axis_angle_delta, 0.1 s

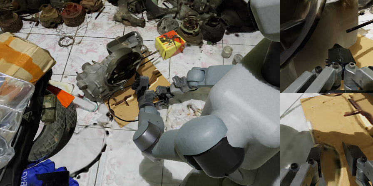R 435 -45 24, 42 71 -57, 88 -48 5, 31. L 585 -115 97, 83 -53 -17, -56 -79 -25, 0. Camera -45 481 1321, 37 -36 -86, -70 -71 0

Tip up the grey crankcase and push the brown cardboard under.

right position: 1.2 -2.7 0.9; rotation: 0.11 0.10 -0.99 6.9; gripper: 3.0
left position: -0.3 0.3 -0.5; rotation: 0.72 0.70 0.01 2.0
